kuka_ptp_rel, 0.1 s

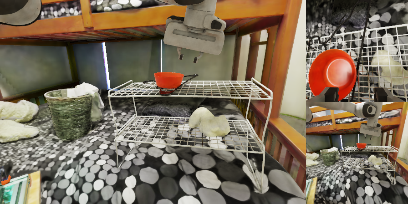R joints -7 24 2 -71 20 95 -1, 686 2 464, 4 34 -94, 64 -73 -24, 42. Camera 251 -450 491, 50 82 -30, 85 -53 -4

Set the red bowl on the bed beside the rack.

PTP_REL {A1 0.22, A2 -0.16, A3 0.10, A4 -1.55, A5 0.19, A6 1.41, A7 -0.20}
GRIP(43.5)
